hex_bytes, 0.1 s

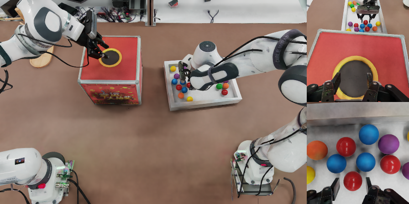R 243 976 524, 0 100 0, -9 0 100, 51. L -209 700 543, 57 82 6, 10 0 -99, 52. Camera 1027, 2 92 38, 100 -2 0

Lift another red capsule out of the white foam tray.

80080A80B80080080074980080080080080080061D
